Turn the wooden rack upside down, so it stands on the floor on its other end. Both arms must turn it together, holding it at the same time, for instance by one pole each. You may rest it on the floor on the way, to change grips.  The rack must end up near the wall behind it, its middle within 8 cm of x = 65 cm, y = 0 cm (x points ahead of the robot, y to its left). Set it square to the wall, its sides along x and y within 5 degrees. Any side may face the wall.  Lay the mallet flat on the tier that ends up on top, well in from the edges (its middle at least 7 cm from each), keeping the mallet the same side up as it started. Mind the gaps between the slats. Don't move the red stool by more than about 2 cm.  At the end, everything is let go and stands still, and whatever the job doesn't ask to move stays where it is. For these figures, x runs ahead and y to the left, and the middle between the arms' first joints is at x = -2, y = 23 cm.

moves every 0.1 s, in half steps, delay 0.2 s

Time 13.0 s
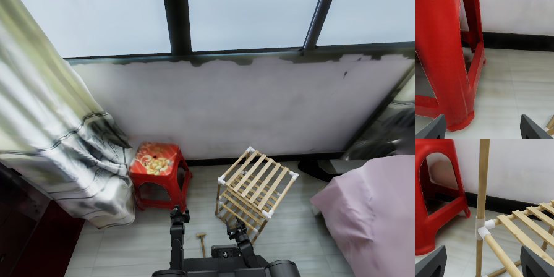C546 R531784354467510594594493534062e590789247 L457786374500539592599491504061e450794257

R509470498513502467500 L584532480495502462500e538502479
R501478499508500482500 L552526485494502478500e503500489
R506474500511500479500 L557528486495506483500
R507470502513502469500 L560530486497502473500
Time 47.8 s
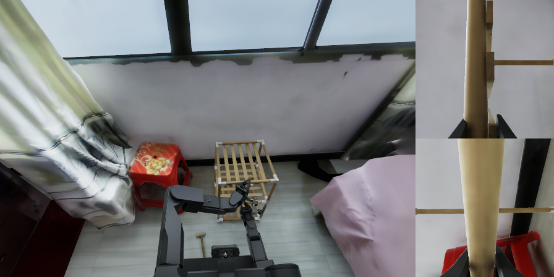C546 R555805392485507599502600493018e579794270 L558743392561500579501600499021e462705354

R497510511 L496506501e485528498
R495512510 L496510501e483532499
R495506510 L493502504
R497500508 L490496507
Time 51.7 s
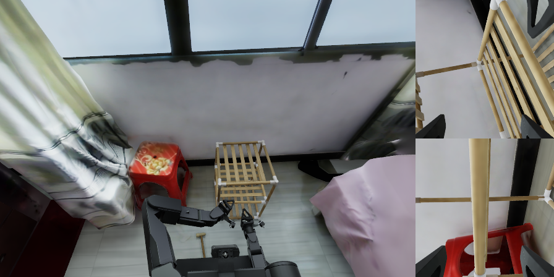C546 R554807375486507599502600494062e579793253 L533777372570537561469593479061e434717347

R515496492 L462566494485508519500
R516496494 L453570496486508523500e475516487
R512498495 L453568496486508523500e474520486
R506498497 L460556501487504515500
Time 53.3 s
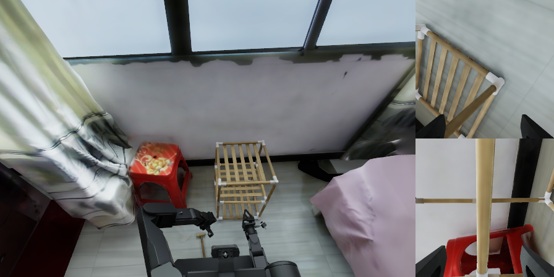C546 R556807373486506599503600494062e581793251 L504824361549586513421550464061e428727343

L475558487488512519500e526532498
L470566482485516522500e527542497
L485556484485508516500
L489552488489512518500
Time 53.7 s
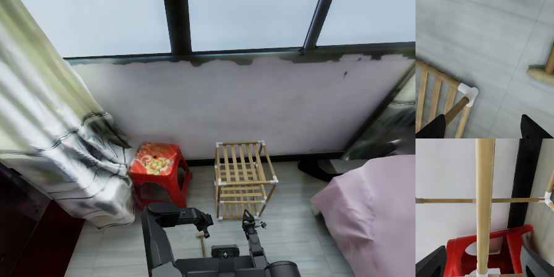C546 R556807373486506599503600494062e581793251 L497834359537593500412535468061e433730344

L481558485486516521500e544536501
L477556486488514519500e531540493
L484554479487506512500
L489544488491510514500
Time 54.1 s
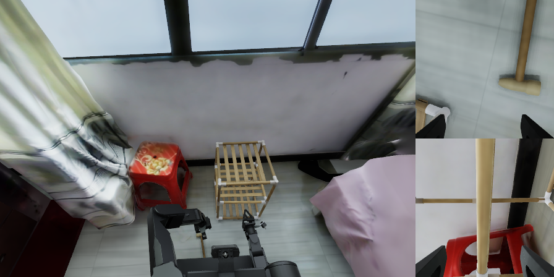C546 R556807373486506599503600494062e581793251 L491845356523596488405520474061e439736344

L490538492492512515500
L492536488492510512500e526536490
L496526490495506507500e506534486
L508520485493498501500
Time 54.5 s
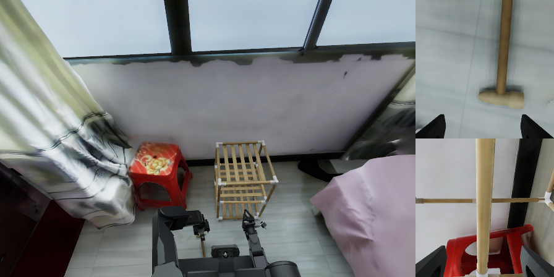C546 R556807373486506599503600494062e581793251 L487852354513597480403509479061e444741343

L499516493496504504500
L499516499497506506500
L503518492497506506500e513524491
L506520489497506506500e510528488
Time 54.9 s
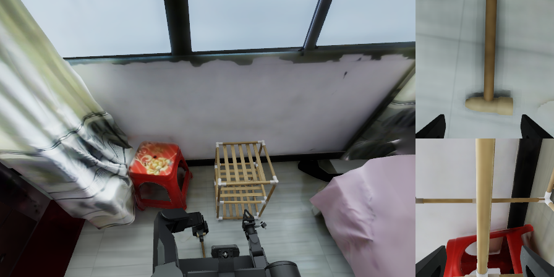C546 R556807373486506599503600494062e581793251 L484855353509597476402505480061e445745342

L514518482493500501500
L508516490496504504500
L510508499
L510506496
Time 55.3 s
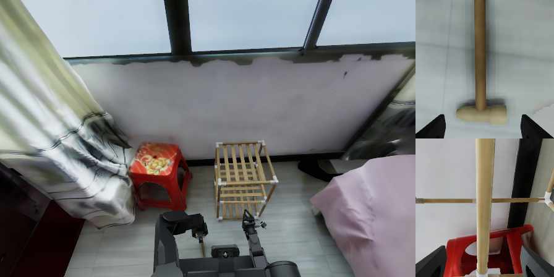C546 R556807373486506599503600494062e581793251 L483859351506596473402501482061e446749340

L509506492e503510494
L509506492e503510494
L515504489
L510502493
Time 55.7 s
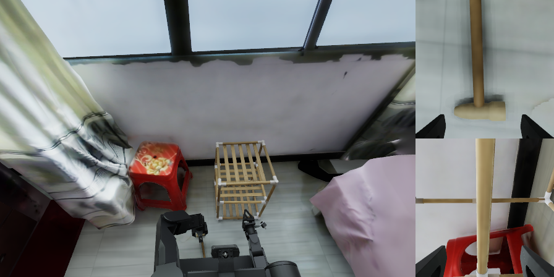C546 R556807373486506599503600494062e581793251 L483859352504596473401499485061e447749340

L510502496
L509502498
L507502496
hold
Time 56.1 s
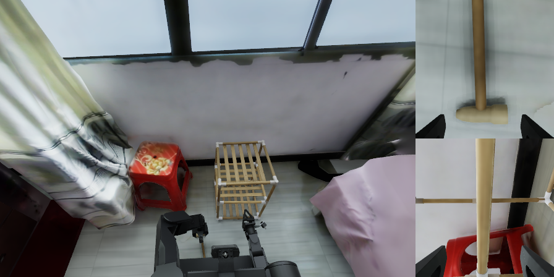C546 R556807373486506599503600494062e581793251 L483859351504596473401500485061e447750340

hold
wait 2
L501528499500498500500
L500554497500494500500
L497550494
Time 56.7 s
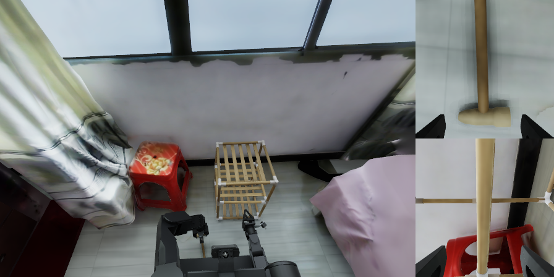C546 R556807373486506599503600494062e581793251 L484860351504596472401500484061e449751339

L493540495500496503491
L493534507504498502491
L491536505503498503494
L495532494
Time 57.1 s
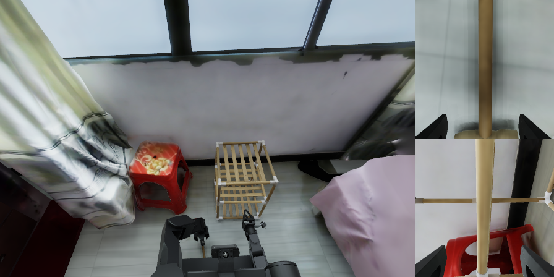C546 R556807373486506599503600494062e581793251 L485869349506596472402500481055e454757336

L494520500e506520486
L493514504503500503493e503514489
L500514500501494499493
L497514497
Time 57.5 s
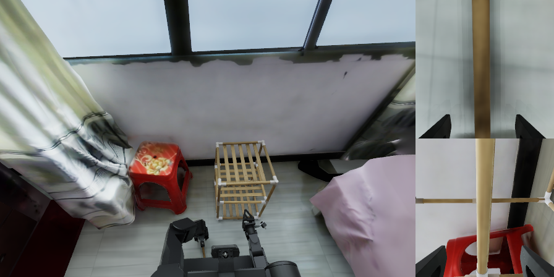C546 R556807373486506599503600494062e581793251 L484874349504596472401499483052e458761333

L500514494
L499516496
L497516497
L496510498
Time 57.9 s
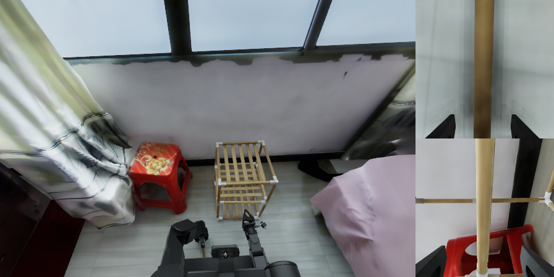C546 R556807373486506599503600494062e581793251 L485877348506596473402500480045e459763332

L496504501
L494502503
L496502501
hold
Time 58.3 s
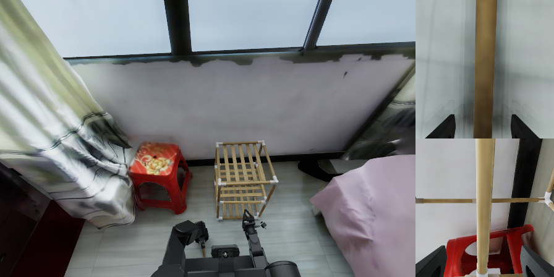C546 R556807373486506599503600494062e581793251 L485879348506596473402500479045e461765331

hold
hold
hold
hold
hold
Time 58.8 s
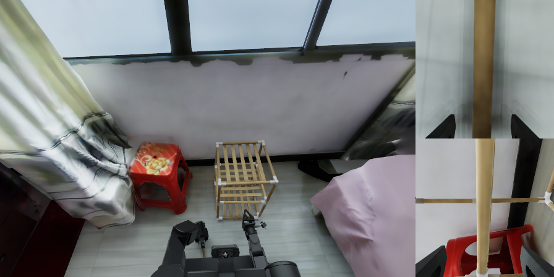C546 R556807373486506599503600494062e581793251 L485879348506596473402500479045e461765331

L500500500500502500460
L500500500500500500460
L500500500500500500471
L500500500500500500487
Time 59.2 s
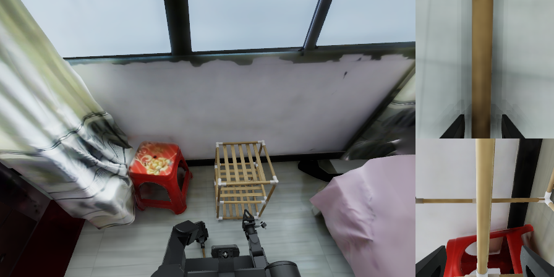C546 R556807373486506599503600494062e581793251 L484879348505596473402500480022e461765331

L500498500500500500487
L500500500500500500487
L501466501
L501434501500498500490
L508396509502492487490
L506376524506484483490
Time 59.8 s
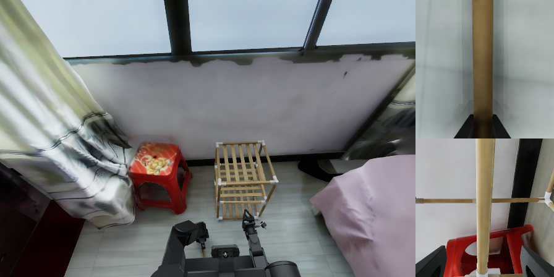C546 R556807373486506599503600494062e581793251 L485877345503596472402497480014e458763331

L513368518507478478490
L528368510508474476490
L531366507507472475490
L526364514507472475490
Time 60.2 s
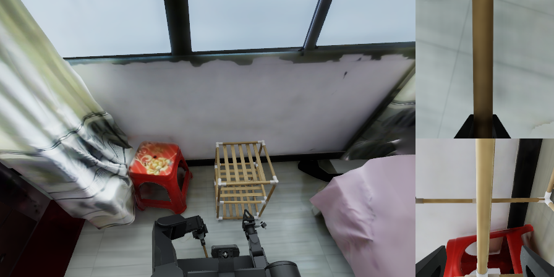C546 R556807373486506599503600494062e581793251 L486856348513596477406505466014e437753335

L517362522508472476490
L516362523508472479490
L515364522507474480490
L517366519507476480490
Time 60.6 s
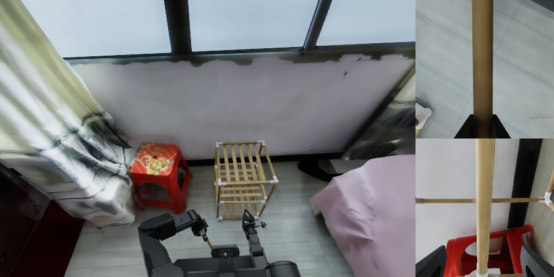C546 R557807373486506599503600494062e581793251 L490832348530594484417517447014e421748330

L512374513504474483490
L511376515502474485490
L510376523503472486490
L510378529503472486490e471452507
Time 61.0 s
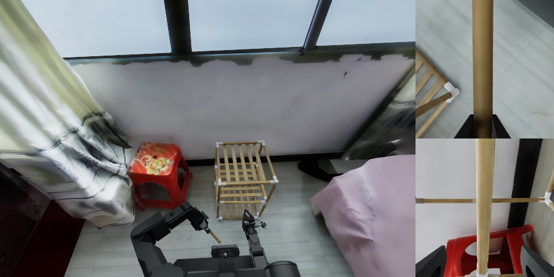C546 R557807373486506599503600494062e581793251 L495807351542591491431525432014e412747324

L508382530502474490490e469420525
L491380535503476500490
L501380540503474497490
L507386529499476499490
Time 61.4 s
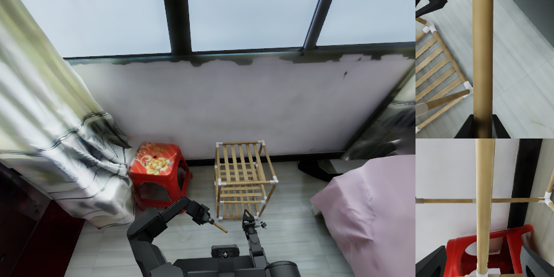C546 R557807373486506599503600494062e581793251 L499784354551586498449528419014e409741326

L511386533499472499490
L514384539499470499490
L521388541494472500490
L529392544494470500490
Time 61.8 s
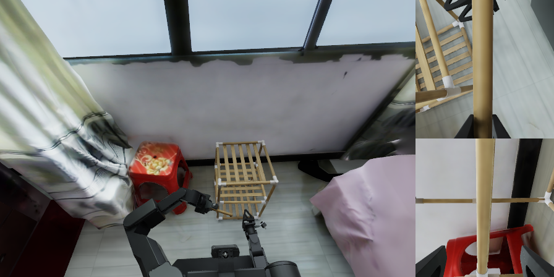C546 R557807373486506599503600494062e581793251 L503762362553585505470524408014e409726332

L544400554496468501490
L545410556491468502490
L545422562490466504490
L546430566491466502490e556418535
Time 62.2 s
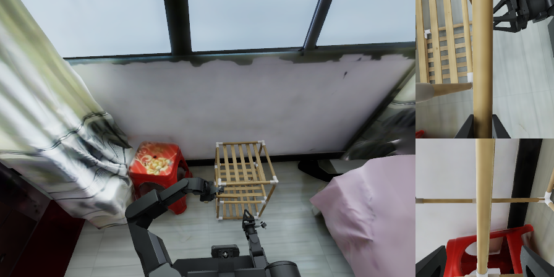C546 R557807373486506599503600494062e581793251 L509743371550586511493517402014e414713338

L545446562491470502490e557416530
L535456563494470508490
L528470545494476505490
L533478545494478505490e552446515
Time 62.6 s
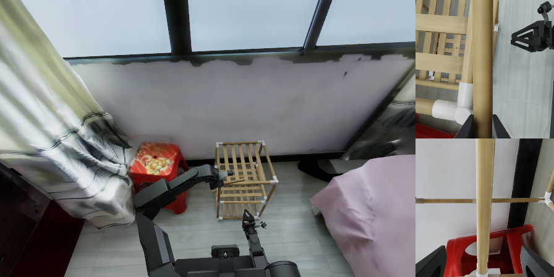C546 R557807373486506599503600494062e581793251 L519732383544588516517509402014e426701345

L536476554491472505490e562434514
L529472552498476507490
L533480548496478504490
L534492555493472507490
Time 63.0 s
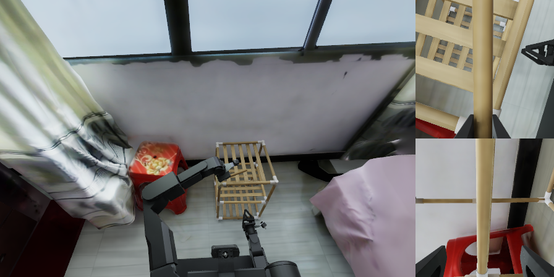C546 R557807373486506599503600494062e581793251 L526729392537591517534504406014e437693349

L534488550494476505490e569452505
L539486549496478504490e576448501
L527488565498470510490
L526494555497474506490
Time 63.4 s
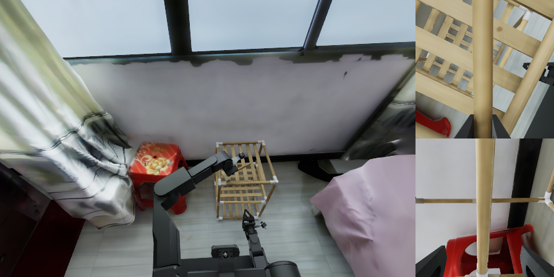C546 R557807373486506599503600494062e581793251 L534730400532593516548499412014e451688351

L532506547496478504490
L527510551494476505490
L521512543496478504490e577486492
L511520527499486501490e547490492
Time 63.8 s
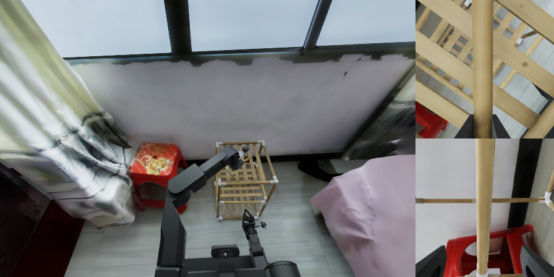C546 R557807373486506599503600494062e581793251 L540732410524595518561500421014e466685351

L492520524504492504490
L492514518501492501490
L501516510
L506514503
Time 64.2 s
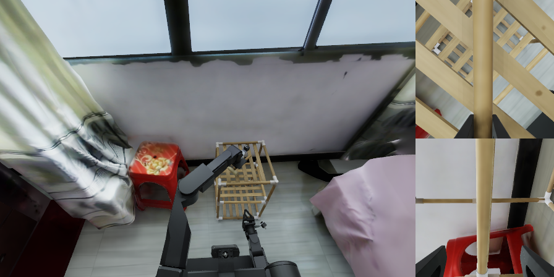C546 R557807373486506599503600494062e581793251 L543737414521596518568499427014e476685351

L501514501
L496512504
L494516503
L494518503e501498499
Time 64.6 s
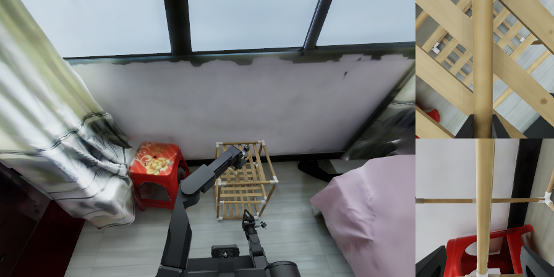C546 R557807373486506599503600494062e581793251 L544739415521596518569499427014e478687351

L496514501e501496499
L494508503
hold
L497498503
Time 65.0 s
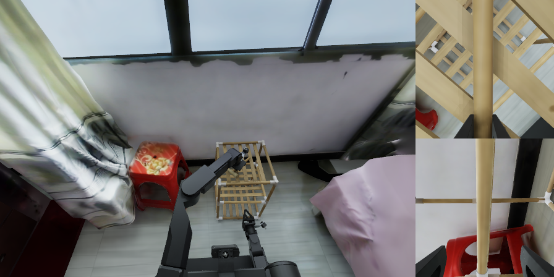C546 R557807373486506599503600494062e581793251 L543744415520596518569498428014e478688351

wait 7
L497498500500500500522
L497500500500500500522
L500500500500500500518
hold
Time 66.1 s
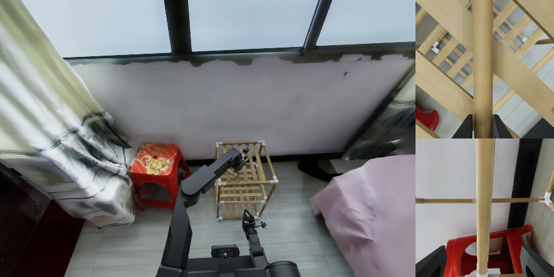C546 R557807373486506599503600494062e581793251 L543744415520596518569499428025e478688351

hold
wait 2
L495474494500500500506
L491448490500500500506
L485414489
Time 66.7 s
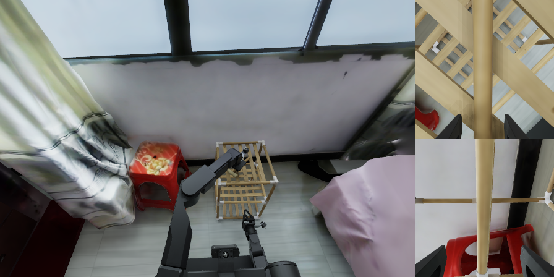C546 R557807373486506599503600494062e581793251 L543744415520596518569499428035e478687351

L479398492
L482406492
L488418490
L495452491
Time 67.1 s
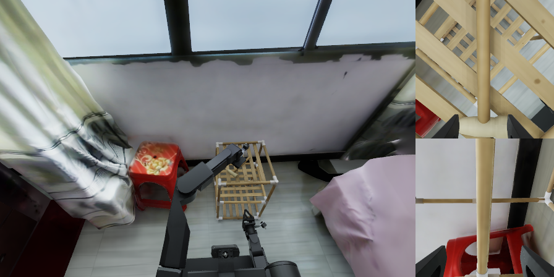C546 R557807373486506599503600494062e581793251 L540730413518597519569501427039e474680350

L497476497
L496492498
L497492500
L497492500
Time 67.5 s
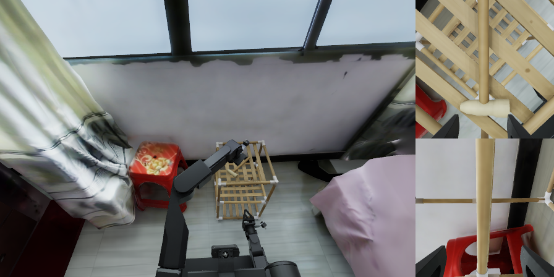C546 R557807373486506599503600494062e581793251 L540723411519596519568501427039e472675348

L496494501
L497496500
hold
L501498499
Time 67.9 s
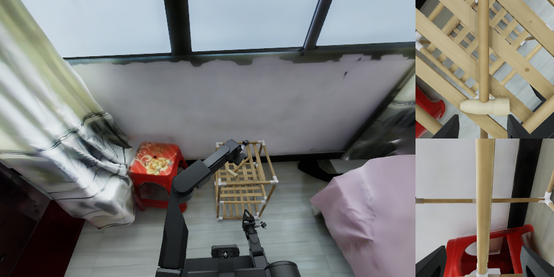C546 R557807373486506599503600494062e581793251 L539723412520596519569500427039e472675349

hold
hold
hold
hold
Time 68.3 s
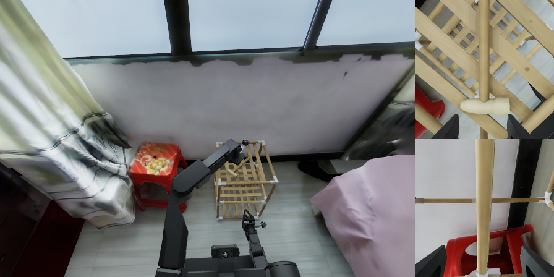C546 R557807373486506599503600494062e581793251 L539722411520596518569500427039e472675349

hold
hold
hold
hold
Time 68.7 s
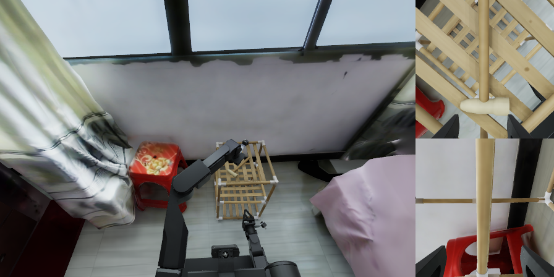C546 R557807373486506599503600494062e581793251 L539722411520596518569500427039e471675349

hold
hold
hold
hold
